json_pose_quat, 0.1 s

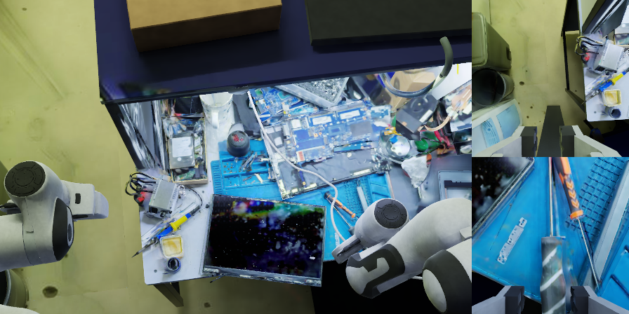R 287 -304 49, -1 0 -100, 49 -87 0, 38. L 334 393 301, 0 3 -100, 0 -100 -3, 19. Camera 10 44 1548, 33 -2 -94, -7 -100 0
{"right": {"position": [0.287, -0.304, 0.049], "rotation": [0.002, -0.967, -0.255, 0.002], "gripper": 0.038}, "left": {"position": [0.334, 0.393, 0.301], "rotation": [0.013, -1.000, -0.002, 0.001], "gripper": 0.019}}

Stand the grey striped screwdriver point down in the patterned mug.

{"right": {"gripper": 0.037}, "left": {"position": [0.335, 0.394, 0.303], "rotation": [0.013, -1.000, -0.002, 0.000], "gripper": 0.020}}
